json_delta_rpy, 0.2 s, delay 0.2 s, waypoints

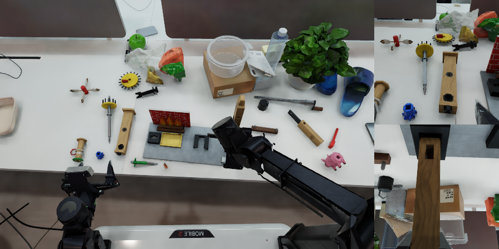R 343 -145 149, 69 -10 -72, 14 99 0, 20. L 242 302 139, 98 1 -18, 2 -100 3, 88. Camera -20 -14 863, 48 3 -88, -2 -100 -4

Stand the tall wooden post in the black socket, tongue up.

{"right": {"position": {"x": 0.2, "y": -0.6, "z": -12.4}, "rotation": {"roll": 0.4, "pitch": 0.0, "yaw": -0.3}, "grip": 0.00}}
